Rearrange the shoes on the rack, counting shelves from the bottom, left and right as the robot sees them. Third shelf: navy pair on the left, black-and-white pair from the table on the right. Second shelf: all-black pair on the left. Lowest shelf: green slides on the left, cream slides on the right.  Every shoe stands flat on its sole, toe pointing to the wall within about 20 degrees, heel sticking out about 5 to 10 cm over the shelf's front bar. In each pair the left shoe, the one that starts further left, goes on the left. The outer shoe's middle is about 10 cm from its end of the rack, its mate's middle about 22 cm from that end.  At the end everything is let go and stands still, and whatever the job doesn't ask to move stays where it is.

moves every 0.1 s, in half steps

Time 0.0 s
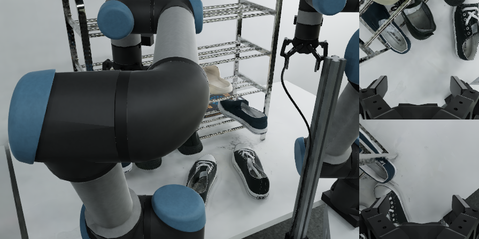C529 R603616538501600500596499471085 L466613475500600503596501471085

R500500498500500500460 L500500498500500500460
R502500498500500500460 L502500498500500500460
R502500498500500500460 L502500498500500500460
R502502498500500500463 L502502498500500500464
R500502498500500500478 L500502498500500500479
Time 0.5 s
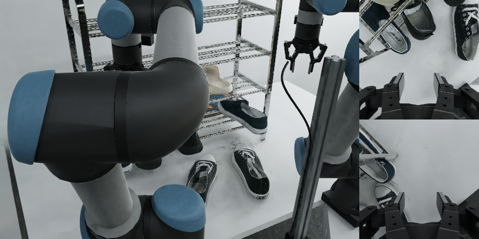C529 R603616538501600501596499471039 L467613475500600503596501471036

R500502498500500500487 L500502498500500500491
hold
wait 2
L500506502
L505518513504496501500
L508534531509490502500
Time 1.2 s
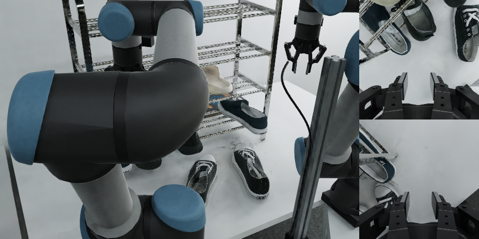C529 R603616538501600501596499471032 L467614476500600505596501472032

L516552548515484503500
L520566559517480503500
L527580562521478502500
L531586561524476499500
L536588556526474497500
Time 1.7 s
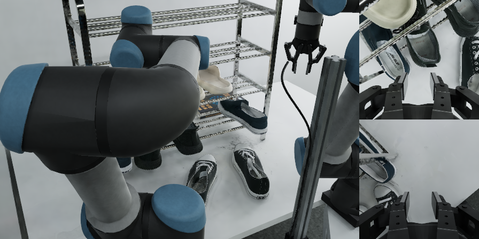C529 R603616538501600500596499471032 L472630489497598521599505489032

L537586550527472494500
L539582541527472492500
L537576531527474491500
L535568521524476489500
L529558512520478488500
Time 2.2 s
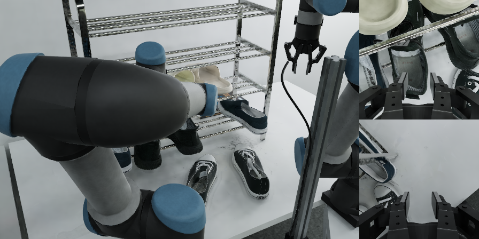C529 R603616538501600500596499471032 L480647497497592540599498510032

L524546505516482489500
L516534501513488491500
L510522500509492496500
L506512499
L502504500
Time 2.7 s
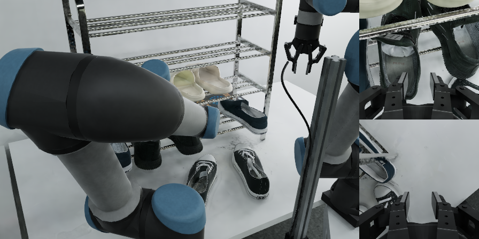C529 R603616538501600500596499471032 L483652497498588547598492518032

hold
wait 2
L499512504
L500522510
L499532515
L499530515
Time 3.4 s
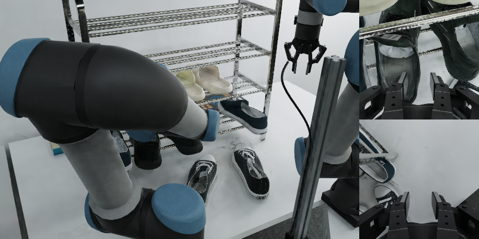C529 R603616538501600500596499471032 L483656499498588548598492518032

L498528513
L498524511
L499516506
L499516506
L499516506
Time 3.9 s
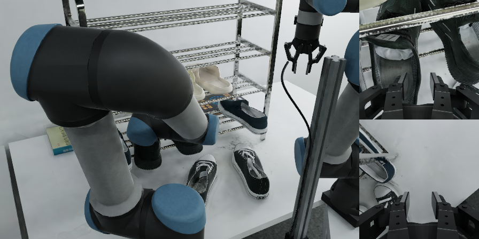C529 R603616538501600500596499471032 L483660501498588548598492518032

L500520508
L500518508
L500516508
L499514506
L499512504
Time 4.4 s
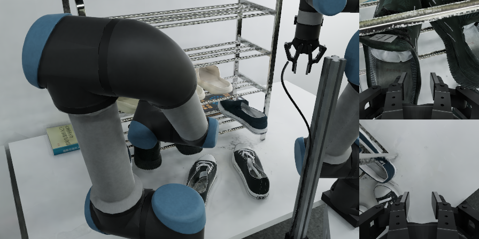C529 R603616538501600500596499471032 L483663503498588547598492518032

L499512504
L499512504
L499510504
L500510502
L500508502
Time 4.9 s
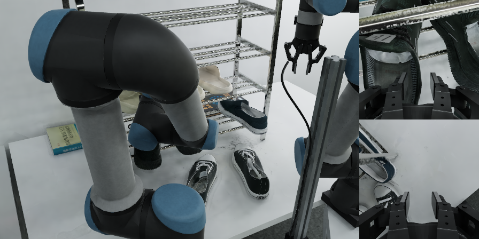C529 R603616538501600500596499471032 L483665504498588547598492518032

L500508502
L499506504
L499506504
L499506504
L501506504
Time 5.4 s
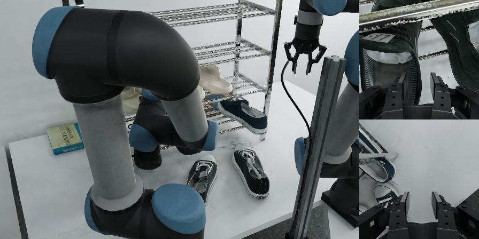C529 R603616538501600500596499471032 L483667504498588547598492518032

L500504502500500500468
L500502502500500500468
L500500500500500500470
L500500500500500500485
L500500500500500500494
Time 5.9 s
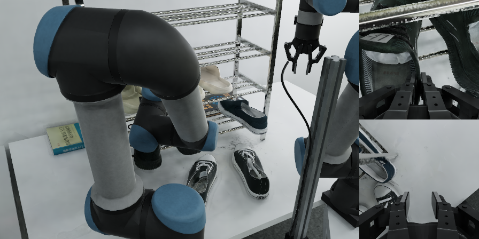C529 R603616538501600500596499471032 L483667504498588547598492518006

L500500500500500500494
L500500500500500500494
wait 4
L500494500
L500488500
L500488502
L500492502
L500496502
hold
hold
hold
L502496498500500498494
L506490489497502496494
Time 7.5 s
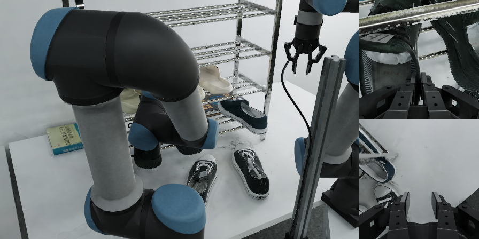C529 R603616538501600500596499471032 L483666504499588547598492518006

L511480473492504491494
L518468456489506488494
L520460439489508484494
L525454423488508482494
L527452411486508480494
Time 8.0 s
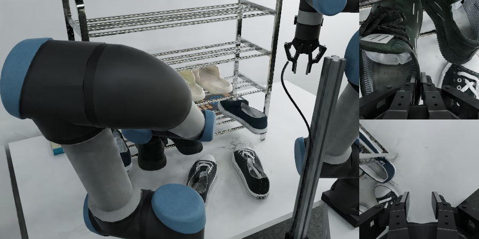C529 R603616538501600500596499471032 L488659491510592538598483514006

L528450398484508481494
L527452392483508479494
L529456390485508478494
L528460394485506478494
L525466401488506482494
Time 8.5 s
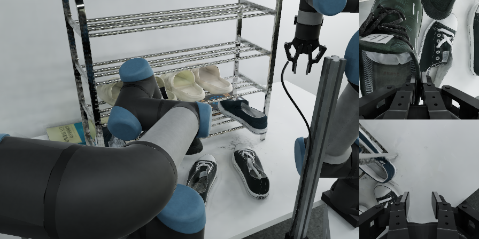C529 R603616538501600500596499471032 L494649467527593525594469511006

L519472414491504484494
L515480434493504487494
L508486460496502493494
L505492483
L502496498
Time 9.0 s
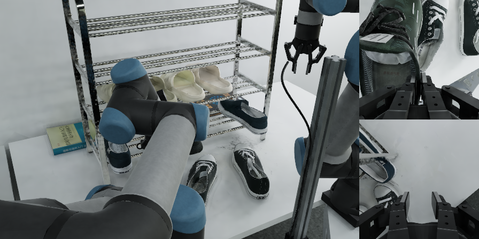C529 R603616538501600500596499471032 L496646456534592521592463511006

hold
hold
hold
L501486504500502500494
L501454516505506503494
L504404532510512510494
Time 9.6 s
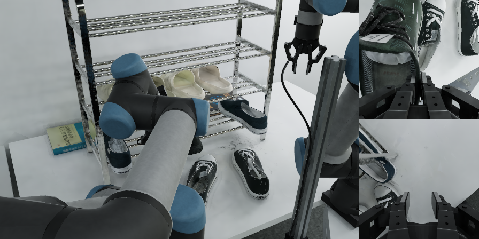C529 R603616538501600500596499471032 L496641457533592522593464508006

L509356545517518515494
L512318549522524518494
L511292543526526519494
L511276533529526521494
L506272521528526519494
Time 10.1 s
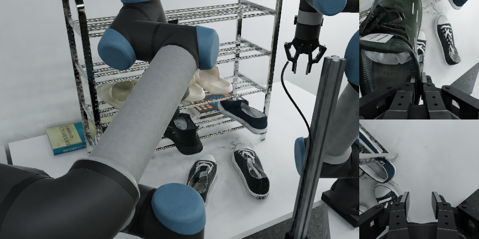C529 R603616538501600500596499471032 L499597466525591534597478485006

L502284510528524517494
L496304501526522515494
L494336493523518514494
L492374491517514511494
L493424493511510506494
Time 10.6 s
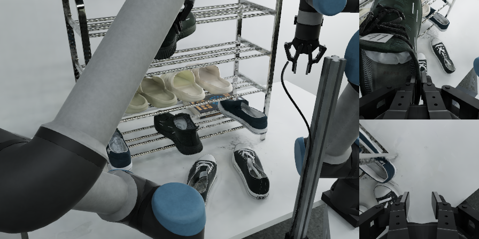C529 R603616538501600500596499471032 L497559466522586546595492469006

L496466499505504503494
L500494502
hold
hold
hold
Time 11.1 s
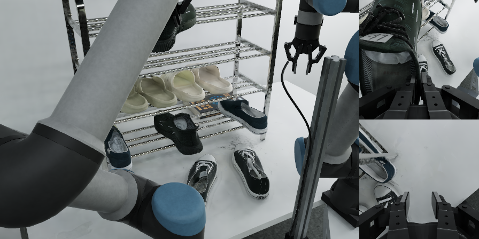C529 R603616538501600500596499471032 L497556465522585547594494468006

hold
L494498520498490500494
L477490570496464499494
L446486634492428500494
L406492682491402498494
L372508693494394499494
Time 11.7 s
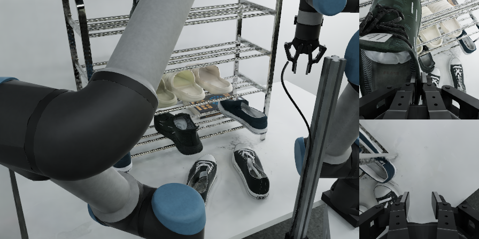C529 R603616538501600500596499471032 L486555489501587548599492512006

L361520669498406498494
L391520614498434500494
L443510552500470500494
L484500513500492500494
hold
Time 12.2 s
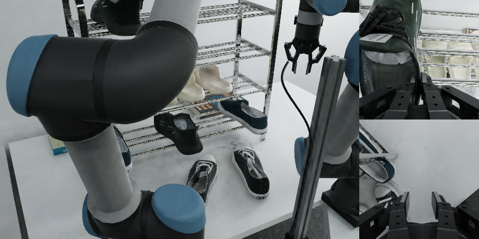C529 R603616538501600500596499471032 L469558508484588544588493547006

hold
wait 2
L500504498500502502494
L501508496
L501508496498502502526
L502502498498500500526
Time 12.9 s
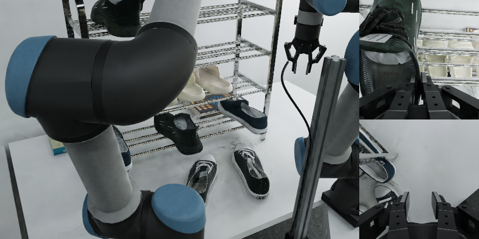C529 R603616538501600500596499471032 L469559508483588544589494546012

L500500498500500500526
L500500500500500500514
hold
hold
hold
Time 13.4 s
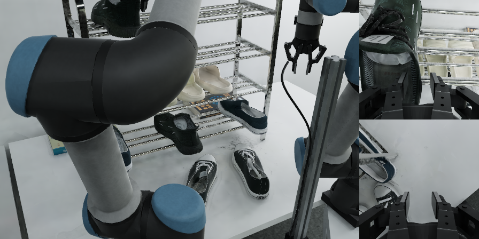C529 R603616538501600500596499471032 L469558508483588544588494546032

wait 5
L505468485
L512434471
L516406460
L516404460
L509440474
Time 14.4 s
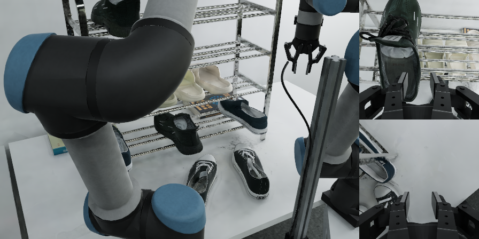C529 R603616538501600500596499471032 L472543501483588544589494546032

L504474489
hold
hold
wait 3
L505502503502504500500
L520508510506510501500
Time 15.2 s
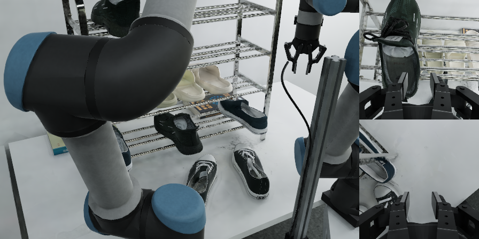C529 R603616538501600500596499471032 L473542501484588545589494545032

L542516518511522504500
L566524523517532505500
L585534526522540506500
L600542522526546505500
L609548517528550507500
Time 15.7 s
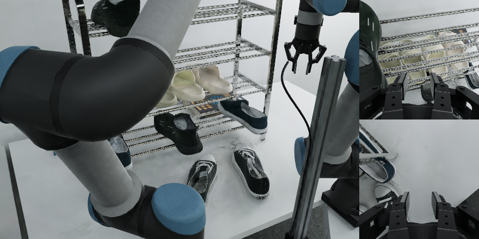C529 R603616538501600500596499471032 L490549506495579561598492518032

L614552507530552506500
L614556497532552506500
L610556488532550506500
L598554480531546504500
L585550477529540502500
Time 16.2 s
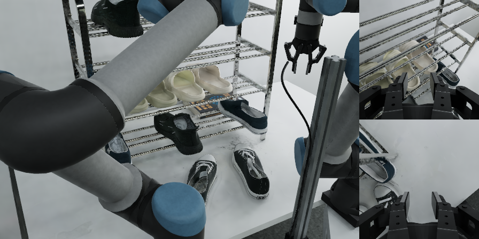C529 R603616538501600500596499471032 L514561505519563575598497478032

L568546474525534501500
L551536477518526500500
L529524484510516500500
L513510493504506501500
L504504497
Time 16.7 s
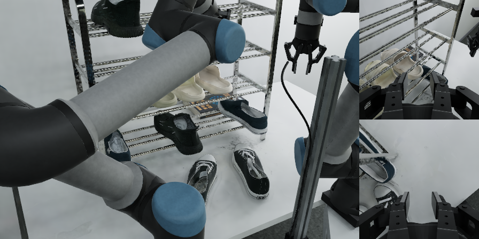C529 R603616538501600500596499471032 L523567501530555578593501464032

hold
hold
hold
L493514504500498498500
L474554522496490499500
L443612540489476498500
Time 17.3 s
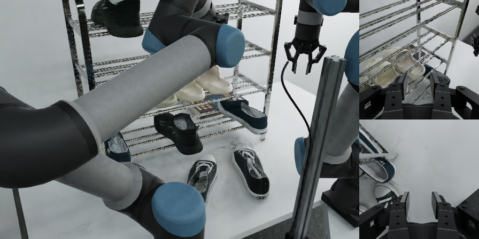C529 R603616538501600500596499471032 L520572503527556578595500467032

L404670552482464500500
L364712544477454497500
L329740521474448495500
L309750482476444491500
L372662475484464493500
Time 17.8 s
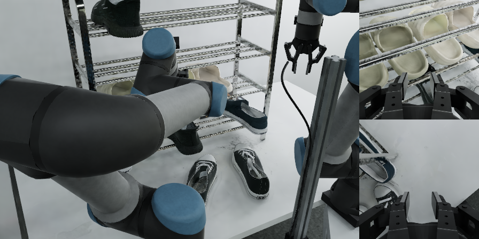C529 R603616538501600500596499471032 L487620508502568573600494504032

L375652450484466493500
L377652425484464491500
L347690390479452488500
L389640398485462489500
L434586428490476492500
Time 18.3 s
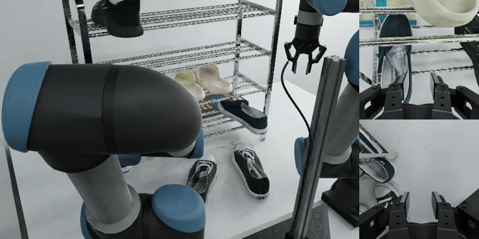C529 R603616538501600500596499471032 L461652490488577563594488533032

L472538465495490497500
L494510491
hold
hold
hold
L497512507500500500494
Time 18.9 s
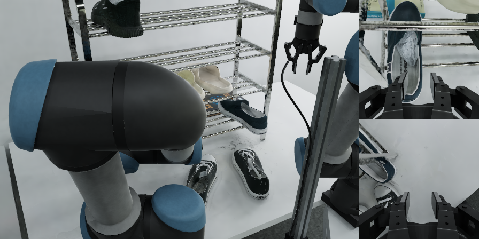C529 R603616538501600500596499471032 L459655487487577562593488535032

L497520515500500500494
L496528519500500500495
L498526521
L498526519498500498500
L497522517
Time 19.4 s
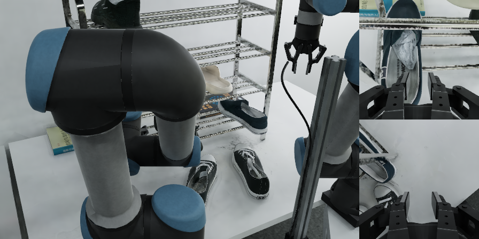C529 R603616538501600500596499471032 L458661492487578561593488535026

L497520515
L497518515
L497516517
L497514515
L497512513
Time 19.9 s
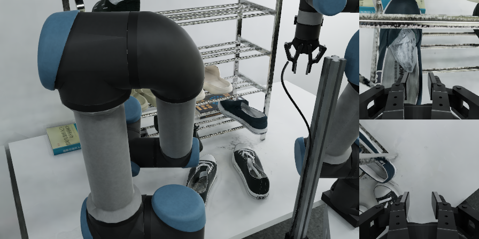C529 R603616538501600500596499471032 L458665495487578561593488535026

L496512511
L497510513
L498508513
L498508511
L498506509
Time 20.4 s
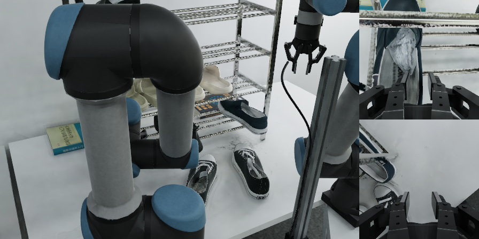C529 R603616538501600500596499471032 L457667496487578561593488535026

L498506509
L500504508
L499504506
L498502502500500500474
L498500502500500500474
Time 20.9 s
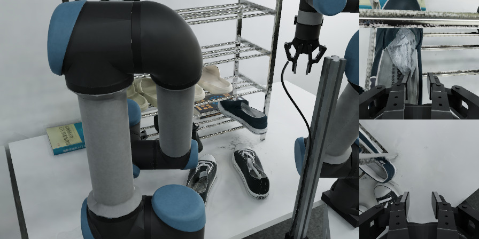C529 R603616538501600500596499471032 L457668497487578561593488535017

L500500502500500500476
L500498502500500500491
L500500500500500500494
L498500500500500500494
L500500500500500500494
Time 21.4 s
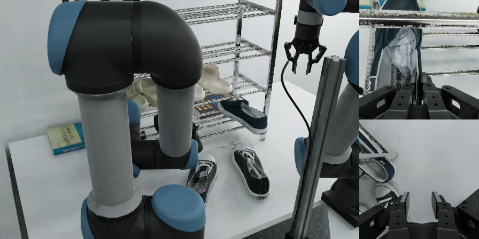C529 R603616538501600500596499471032 L457668498487578561593488535006

hold
hold
hold
hold
L500486500
L500474500
